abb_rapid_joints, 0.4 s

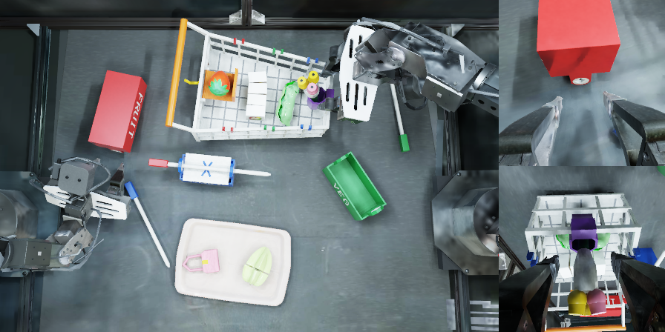R joints -42 0 19 11 57 142, 234 -142 146, 3 27 -96, -99 13 0, 52. L joints -18 2 68 70 57 -155, 112 273 36, 77 -17 -61, -22 -97 -1, 43. Camera 0 1 862, 14 -1 -99, 0 -100 1
T_ROB_R: MoveAbsJ [-41.7,0.5,19.0,10.6,56.7,142.1], vmax, fine, tool0;
T_ROB_R: g_MoveTo 51.7;
T_ROB_L: MoveAbsJ [-18.3,1.6,68.2,69.6,56.9,-155.1], vmax, fine, tool0;
T_ROB_L: g_MoveTo 42.9;

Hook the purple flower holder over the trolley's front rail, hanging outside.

T_ROB_R: g_MoveTo 50.8;
T_ROB_L: MoveAbsJ [-18.3,1.2,68.3,69.5,57.3,-155.2], vmax, fine, tool0;
T_ROB_L: g_MoveTo 42.2;
